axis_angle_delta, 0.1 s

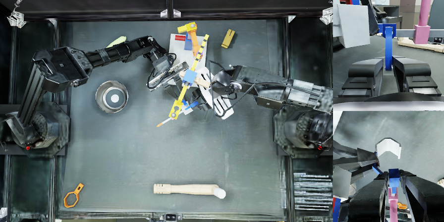R 81 -81 146, -15 33 -93, -86 -51 -5, 12. L 97 -42 99, -86 -51 -4, -51 86 -2, 7. Camera 1 -7 855, 8 2 -100, 0 -100 -2

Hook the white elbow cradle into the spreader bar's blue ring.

right position: 0.0 0.0 0.0; gripper: 0.0
left position: -0.5 -0.2 -0.1; rotation: 0.00 0.95 -0.30 0.2; gripper: 0.0
